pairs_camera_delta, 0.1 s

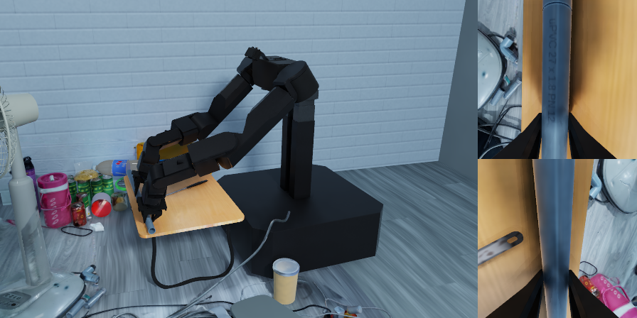R -424 150 1825, -31 93 21, -89 -21 -41, 26. L -341 229 1616, -27 78 57, 91 1 41, 27. Base. Camera 790, 0 -94 -34

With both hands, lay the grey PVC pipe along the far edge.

R: grip=-26 | L: position x=-3 y=+0 z=-3 rotation rx=-0.8 ry=-0.6 rz=+0.1 grip=-27
